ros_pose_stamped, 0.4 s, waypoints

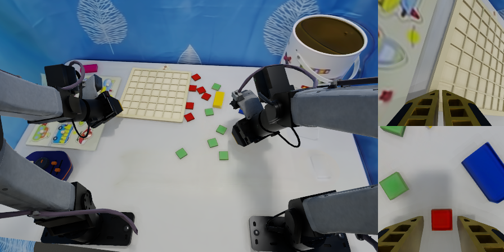R 258 -148 13, 34 21 -92, 52 -86 0, 39. L 327 232 21, 58 -33 -74, 20 -83 52, 2. Camera -79 -21 555, 55 5 -84, 4 -100 -4
right_pose: {position: {x: 0.2581, y: -0.1477, z: 0.0131}, orientation: {x: -0.944, y: -0.262, z: -0.195, w: 0.055}}
right_gripper: {position: 0.0393}
left_pose: {position: {x: 0.3273, y: 0.2324, z: 0.0205}, orientation: {x: 0.917, y: 0.177, z: 0.272, w: 0.232}}
left_gripper: {position: 0.0022}

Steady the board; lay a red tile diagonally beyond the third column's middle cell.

right_pose: {position: {x: 0.2593, y: -0.1476, z: 0.0329}, orientation: {x: -0.935, y: -0.262, z: -0.232, w: 0.054}}
right_gripper: {position: 0.0165}
left_pose: {position: {x: 0.3248, y: 0.2329, z: 0.0167}, orientation: {x: 0.919, y: 0.179, z: 0.266, w: 0.228}}
left_gripper: {position: 0.0020}
